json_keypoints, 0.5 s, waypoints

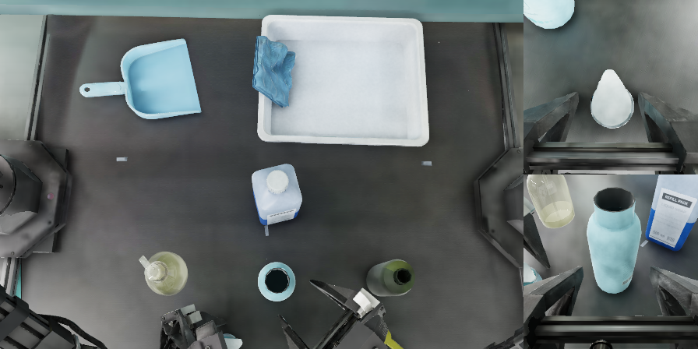R -163 -47 89, 61 68 -41, 74 -67 0, 64. L -229 65 15, 23 -58 -78, -94 -35 -1, 58. Camera -160 5 803, 26 1 -97, 2 -100 -1
{"right": {"points": [-235.7, -128.0, 138.5, -194.1, -18.5, 89.0, -131.5, -74.6, 88.9]}, "left": {"points": [-256.9, 134.8, 108.6, -265.9, 51.4, 14.3, -192.6, 79.1, 15.3]}}

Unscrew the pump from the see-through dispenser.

{"right": {"points": [-235.4, -150.2, 174.6, -206.9, -37.9, 121.9, -136.1, -83.1, 131.8]}, "left": {"points": [-262.6, 164.1, 148.9, -273.9, 80.4, 54.8, -199.3, 107.7, 55.2]}}
